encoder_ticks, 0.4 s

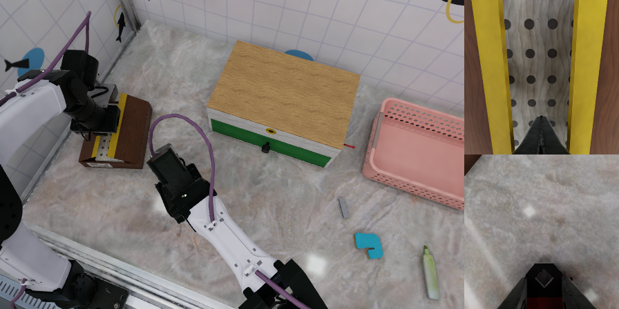R joints 61 145 117 -29 3 5, 314 221 15, 31 45 -84, 81 -58 -1, 23. L joints 17 108 78 -51 0 0, 360 421 72, 14 6 -99, 31 -95 -1, 0. Camera 144 0 753, 36 14 -92, 35 -94 0
2744,3697,3378,1718,2080,2104,23,2240,3280,2932,1463,2043,2043,0

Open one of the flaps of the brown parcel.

2676,3594,3269,1753,1914,1838,12,2241,3269,2970,1427,2047,2044,15
